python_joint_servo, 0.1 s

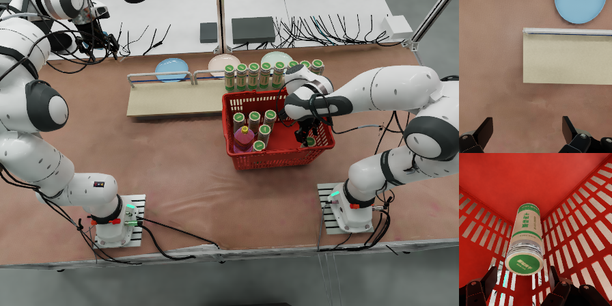R joints 12 -14 25 -148 2 108 -8, 229 -361 173, -36 -32 -88, 67 -74 0, 71. L joints -2 3 0 -96 0 93 -4, 549 496 398, -9 0 -100, 1 -100 0, 89. Camera -293 11 1165, 44 -1 -90, -6 -100 -2
right.servo_j([0.215, -0.243, 0.440, -2.591, 0.032, 1.882, -0.137])
right.gripper.move(0.071)
left.servo_j([-0.034, 0.058, 0.001, -1.679, -0.005, 1.616, -0.073])
left.gripper.move(0.089)

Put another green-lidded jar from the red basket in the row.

right.servo_j([0.208, -0.192, 0.446, -2.603, 0.015, 1.937, -0.120])
right.gripper.move(0.070)
